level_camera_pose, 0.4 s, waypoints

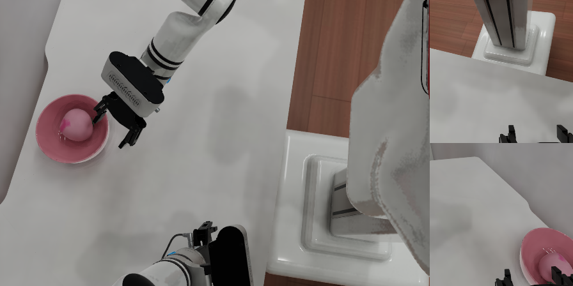R -197 671 202, -57 73 -37, -71 -21 68, 61. L -3 692 -19, 26 95 17, 12 15 -98, 62. Camera 792, 0 97 25, 100 0 0
R451668300443573463429479568061 L499673245526595517512515402062

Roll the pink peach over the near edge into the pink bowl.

done
